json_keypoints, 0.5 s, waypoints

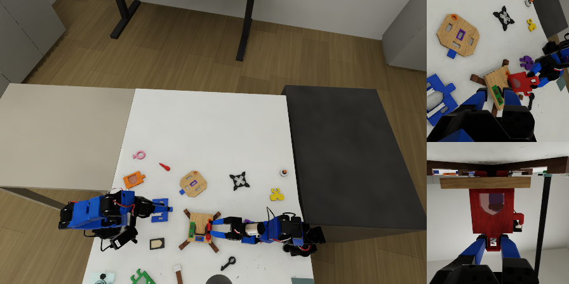R -3 -26 91, 2 100 1, -100 2 1, 19. L 41 126 146, 18 -71 -68, -38 -69 62, 23. Camera -90 -19 824, 47 2 -88, 8 -100 2
{"right": {"points": [-4.8, -145.8, 90.5, 16.9, -26.2, 90.9, -22.1, -25.4, 91.4]}, "left": {"points": [18.5, 211.7, 227.1, 32.3, 111.7, 158.8, 48.8, 141.3, 132.3]}}

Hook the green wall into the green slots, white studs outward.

{"right": {"points": [-3.1, -146.9, 93.1, 28.1, -27.9, 91.0, -25.9, -26.0, 91.7]}, "left": {"points": [1.2, 184.2, 221.5, 3.8, 88.8, 144.6, 10.6, 127.7, 113.1]}}
